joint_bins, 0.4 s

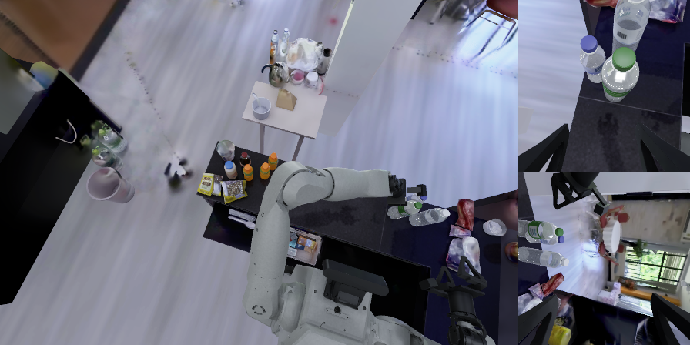R joints 23 -72 -91 155 1 -47 89, 274 -319 484, 94 0 -35, 35 0 94, 89. L joints -47 173 51 -98 120 20 13, 531 -233 259, 15 -61 -77, -98 -19 -4, 64. Camera 117 264 1340, 29 9 -95, 30 -95 0

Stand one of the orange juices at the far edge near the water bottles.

128 128 128 128 128 128 128 253 143 122 105 122 101 118 161 157
